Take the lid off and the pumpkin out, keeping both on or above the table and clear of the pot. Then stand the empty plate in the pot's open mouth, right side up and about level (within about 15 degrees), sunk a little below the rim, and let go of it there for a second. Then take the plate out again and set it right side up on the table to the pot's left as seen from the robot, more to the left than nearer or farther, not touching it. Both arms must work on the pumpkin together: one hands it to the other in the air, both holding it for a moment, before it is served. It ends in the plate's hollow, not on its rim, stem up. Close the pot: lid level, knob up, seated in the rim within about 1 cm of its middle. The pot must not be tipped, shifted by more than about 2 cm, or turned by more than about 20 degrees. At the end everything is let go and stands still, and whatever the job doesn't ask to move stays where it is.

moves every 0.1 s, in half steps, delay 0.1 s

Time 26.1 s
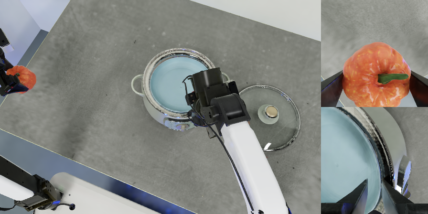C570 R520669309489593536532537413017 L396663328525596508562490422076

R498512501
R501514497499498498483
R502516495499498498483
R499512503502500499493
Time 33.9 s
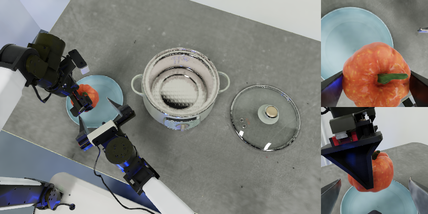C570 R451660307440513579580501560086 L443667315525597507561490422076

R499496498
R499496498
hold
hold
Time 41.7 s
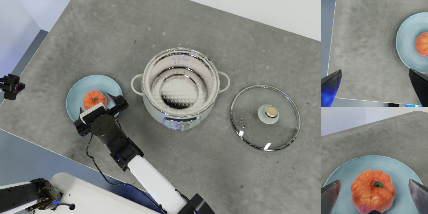C570 R448675316448539576583500556086 L395650321510591540597500475087

R575422439475500486500
R595450451477506485500
R608466459479512489500
R629484474483520494500
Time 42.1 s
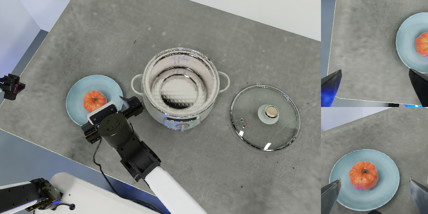C570 R465661307455552572585500553086 L395650321510591540597500475087

R642492485486524497500
R649498493489526498500
R648498495490526497500
R647498493491524499500
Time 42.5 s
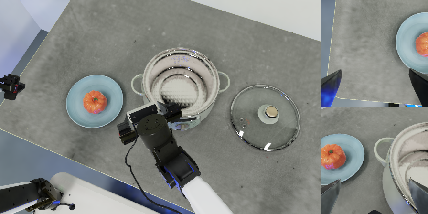C570 R493661305469559574593501537087 L395650321510591540597500475087

R645496494491524499500
R645496492491524499500
R645498492490524497500
R645500492490524497500
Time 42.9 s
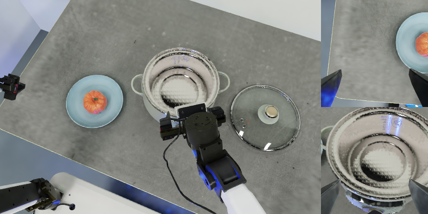C570 R522660305484564575598502519087 L395650321510591540597500475087

R645500492490522497500
R640508492490522497500
R638516491490522497500
R622528490493522498500
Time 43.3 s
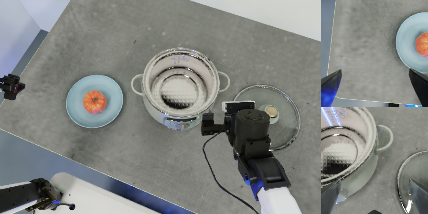C570 R551662304498569572600501502087 L395650321510591540597500475087

R612534492494524500500
R605542494496524501500
R606546498499524503500
R605548501498524501500
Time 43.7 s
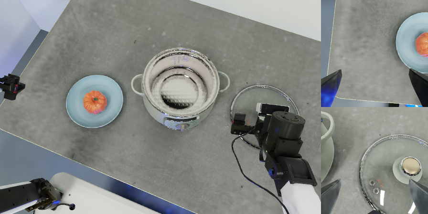C570 R573671302511572568599501484087 L395650321510591540597500475087

R605548501498524501500
R562526500500514500500
R522506500
R495492504
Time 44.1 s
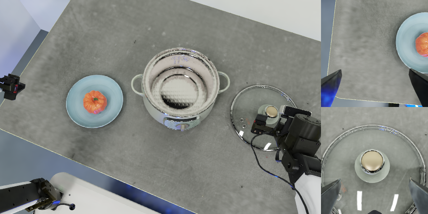C570 R587678302518574565596500472087 L395650321510591540597500475087

R494494502
R494494502
R494494502
R496494501
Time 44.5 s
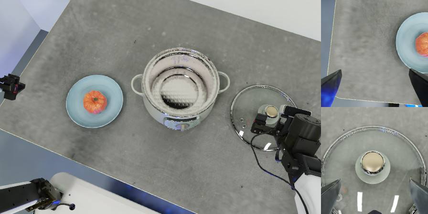C570 R586677302518574565596501473087 L395650321510591540597500475087

R498496501
hold
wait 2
R505522518
R508544538
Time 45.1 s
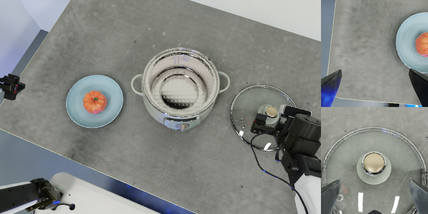C570 R586678303518573566596501473087 L395650321510591540597500475087

R511552545500500500492
R510542543502500499492
R511532541504500499482
R510532537502500499486
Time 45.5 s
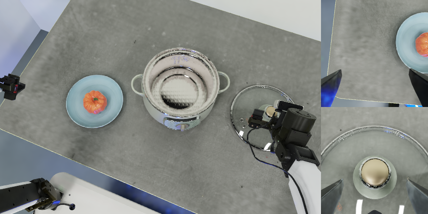C570 R588688310517574565596501474073 L395650321510591540597500475087

R507518523502500499460
R504506511502500499460
R502498506503500501466
R502498506503500501475
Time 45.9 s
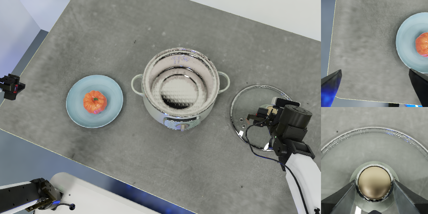C570 R589690312518573566596500473045 L395650321510591540597500475087

R502498506501500502475
R502498506503500501475
R501498504
hold
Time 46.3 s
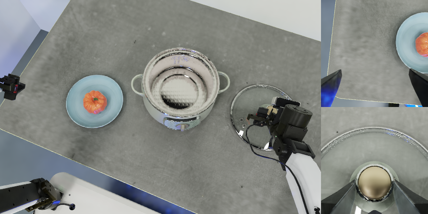C570 R589690313517573566597500474045 L395650321510591540597500475087

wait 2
R499472503
R498444501
R498402501
R503366507
R506346515509502495490
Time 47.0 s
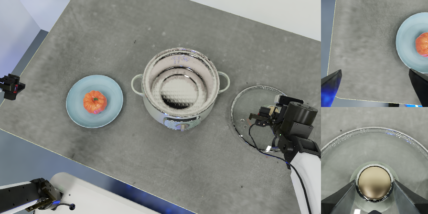C570 R588680312515576563597502474045 L395650321510591540597500475087

R502350512509502495490
R487376505
R474392504
R450408510503492497490
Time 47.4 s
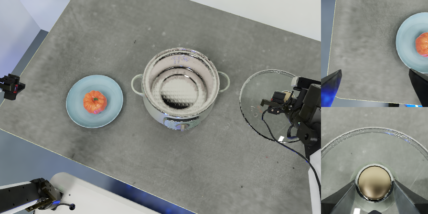C570 R586659313516575564597501475045 L395650321510591540597500475087

R432418517506482498490
R409444524506474498490
R391464529506470498490
R377476532506468498490
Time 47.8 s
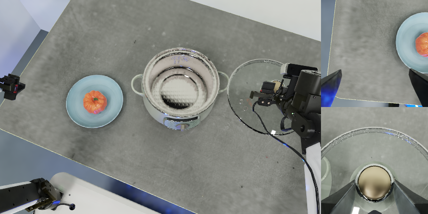C570 R570651317506575565599502488045 L395650321510591540597500475087

R374474535507468497490
R377472536507468497490
R379470535509470496490
R378474534507470497490
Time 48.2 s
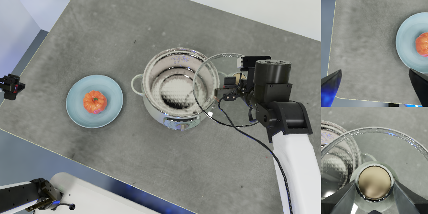C570 R545651323492576565599502510045 L395650321510591540597500475087

R375474532508470499490
R385478531508474499490
R397482528508480499490
R417488523508490499490
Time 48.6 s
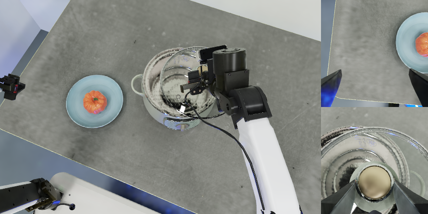C570 R523651329480576562596503527045 L395650321510591540597500475087

R429490523508498499490
R463484516508502499490
R490476512508504499490
R508470510510506498490
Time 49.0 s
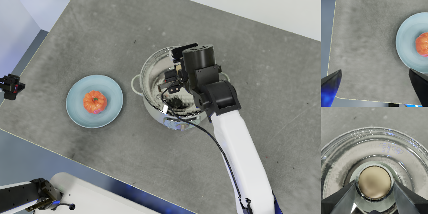C570 R513654330478576561595503531045 L395650321510591540597500475087

R510470509510506498490
R505470509511504500490
R501472508509502501490
R500472506509502501490
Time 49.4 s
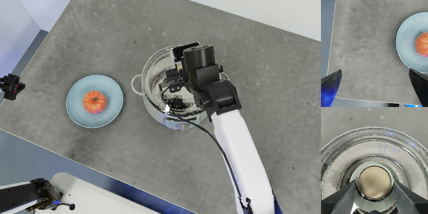C570 R514653331480576562596501529045 L395650321510591540597500475087

R500478504506502500490
R501488502
R500494500
hold
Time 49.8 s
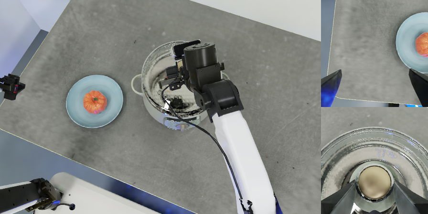C570 R514651331480574564596501529045 L395650321510591540597500475087

hold
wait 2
R500510500
R500522500
R500526500
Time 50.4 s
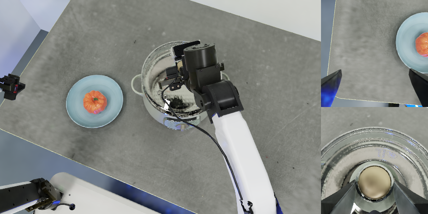C570 R514652331480574565596501529045 L395650321510591540597500475087

R501524502
R501518502
R501512502
R501512502
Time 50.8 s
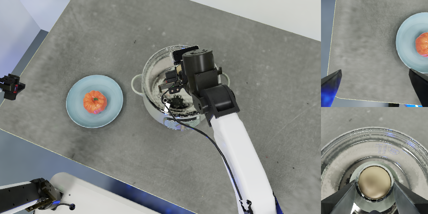C570 R514656331480574564596501529045 L395650321510591540597500475087

R501514502
R503510501
R502508499
R503506501500500500530
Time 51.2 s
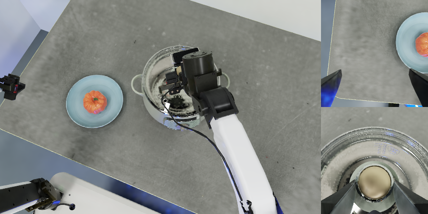C570 R514657331480573565596500528045 L395650321510591540597500475087

R503506501498500501530
R503512497496498500524
R506538487486498497505
R506540487486500497500
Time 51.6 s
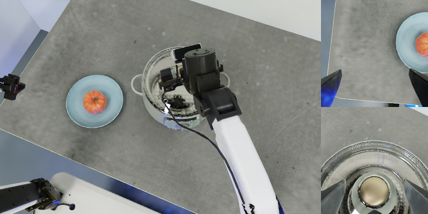C570 R514654333479570568596501528074 L395650321510591540597500475087

R501530491490500497500
R500516496
R501506497
hold
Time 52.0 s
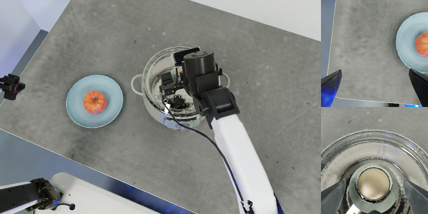C570 R514657332480573566596501528074 L395650321510591540597500475087

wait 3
R507476478500500500509
R513452455500500500509
R514436430500504500509
R512438418502506499505
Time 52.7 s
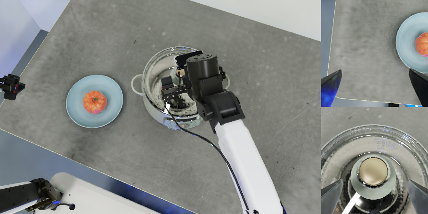C570 R516651324480573565596501528084 L395650321510591540597500475087

R508460398497512499500
R511470387497516499500
R510470381498518501500
R511468382498520501500
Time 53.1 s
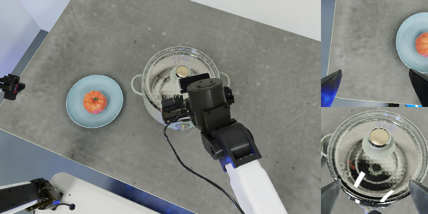C570 R517645303485575565598501521086 L395650321510591540597500475087

R509478428498514501500
R507490474500508500500
R506500498
R504498499
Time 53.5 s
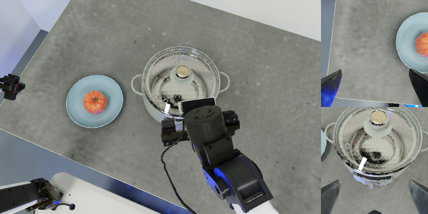C570 R518642294489576564599501516086 L395650321510591540597500475087

R503496501
R503496501
R502496499
R502496499
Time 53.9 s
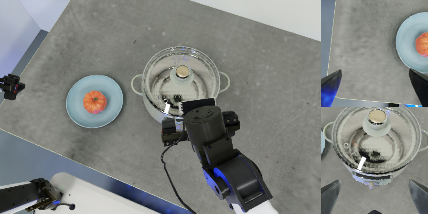C570 R518643294489576565599501515086 L395650321510591540597500475087

R500496500
hold
hold
hold
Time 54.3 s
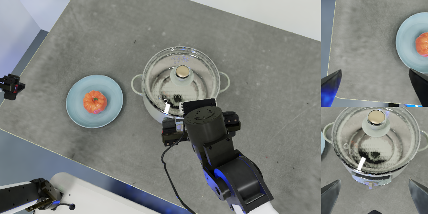C570 R518642294489575565599501515086 L395650321510591540597500475087

hold
hold
hold
hold
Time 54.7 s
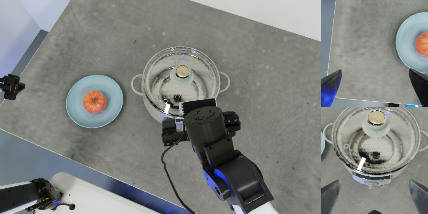C570 R518642294489575565599501515086 L395650321510591540597500475087

hold
hold
hold
hold
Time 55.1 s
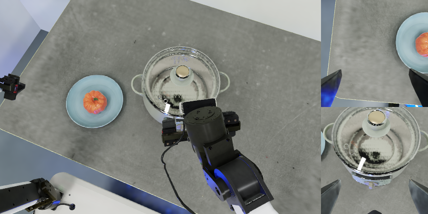C570 R518642294489575565599501515086 L395650321510591540597500475087

hold
hold
hold
hold
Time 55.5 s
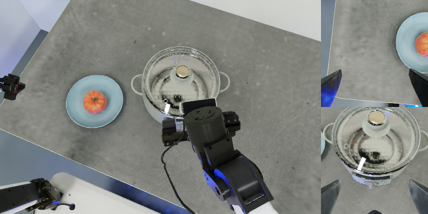C570 R518642294489575565599501515086 L395650321510591540597500475087

done
